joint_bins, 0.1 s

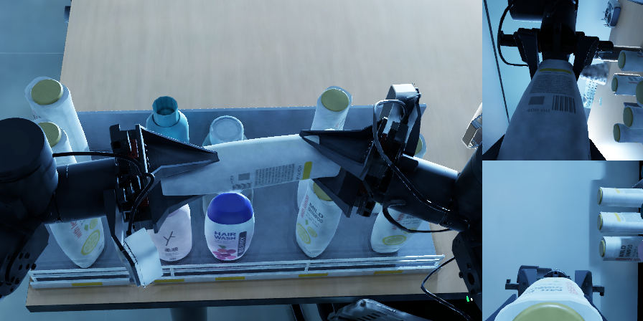R joints 9 75 57 20 -57 89, 343 -97 338, 39 92 -2, 0 -2 -100, 42. L joints -25 85 64 20 57 92, 318 11 337, 17 -99 1, -1 -1 -100, 51. Camera 5 1 872, 52 -4 -85, -1 -100 4

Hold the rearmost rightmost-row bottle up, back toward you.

128 129 126 129 127 129 239 127 127 128 127 126 129 32
